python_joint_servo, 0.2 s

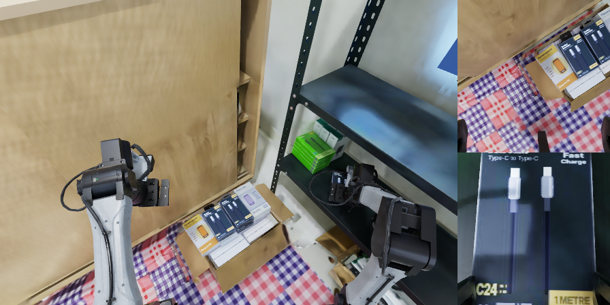R joints -20 103 59 -14 -1 -2, 399 -390 426, 49 -16 -86, -31 -95 0, 84. L joints 12 77 98 -85 6 11, 272 291 688, 44 -1 -90, 0 -100 1, 98. Camera -90 72 1264, 66 -1 -75, -4 -100 -2
right.servo_j([-0.341, 1.804, 1.023, -0.248, -0.013, -0.029])
right.gripper.move(0.084)
left.servo_j([0.213, 1.350, 1.709, -1.483, 0.102, 0.194])
left.gripper.move(0.098)

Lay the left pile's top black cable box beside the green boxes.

right.servo_j([-0.342, 1.797, 1.023, -0.255, -0.013, -0.030])
right.gripper.move(0.098)
